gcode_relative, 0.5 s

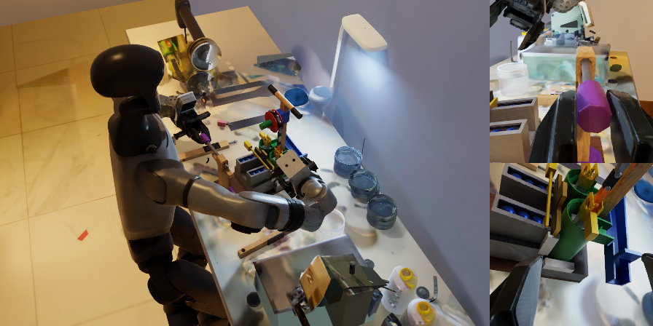R 314 -95 159, 3 90 -44, 88 18 43, 59. L 150 76 152, 21 -97 10, -98 -21 0, 16. Camera -43 -771 1028, 22 63 -75, 94 -33 0

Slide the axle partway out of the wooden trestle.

T1 G91 G1 X0.0 Y0.0 Z0.0 A0.0 B0.0 C0.0 S60.5
T2 G91 G1 X-2.1 Y8.7 Z-0.1 A0.0 B0.0 C0.0 S9.3
